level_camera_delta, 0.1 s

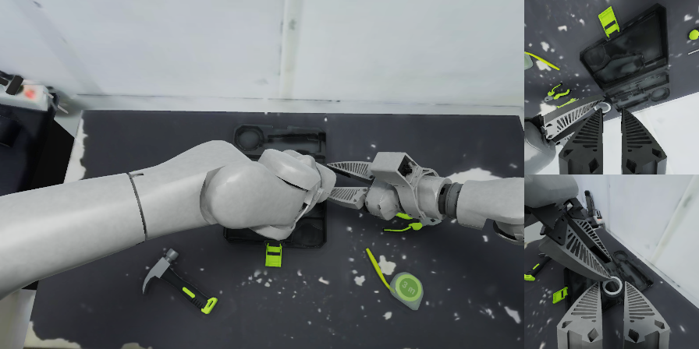R 134 681 256, -66 65 39, 51 0 86, 52. L 95 649 259, 25 87 43, -86 0 51, 42. Camera 808, -1 93 37, 100 1 0

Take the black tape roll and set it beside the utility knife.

R500500500500500500495 L468486493500499500535
